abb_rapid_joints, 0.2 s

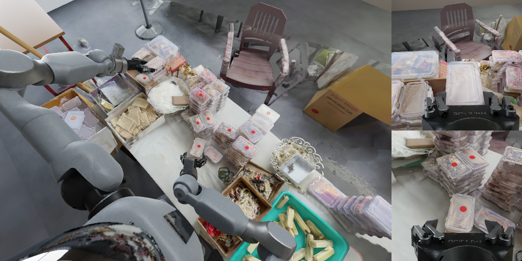R joints -21 83 -74 104 85 -16 71, 331 203 132, 58 40 -71, 60 -80 3, 87. L joints 52 17 30 -79 -101 -1 25, 471 690 303, 78 -1 -62, -2 -100 0, 65. Camera 131 -9 1067, 29 30 -91, 72 -69 0
T_ROB_R: MoveAbsJ [-20.9,82.7,-73.5,104.4,84.6,-15.9,71.4], vmax, fine, tool0;
T_ROB_R: g_MoveTo 87.5;
T_ROB_L: MoveAbsJ [51.8,17.3,30.0,-78.9,-101.0,-1.1,24.5], vmax, fine, tool0;
T_ROB_L: g_MoveTo 64.6;

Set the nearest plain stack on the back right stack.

T_ROB_R: MoveAbsJ [-24.9,84.3,-71.5,102.5,83.4,-15.0,74.2], vmax, fine, tool0;
T_ROB_R: g_MoveTo 88.2;
T_ROB_L: MoveAbsJ [52.0,14.4,26.7,-73.7,-100.1,2.0,24.4], vmax, fine, tool0;
T_ROB_L: g_MoveTo 51.6;
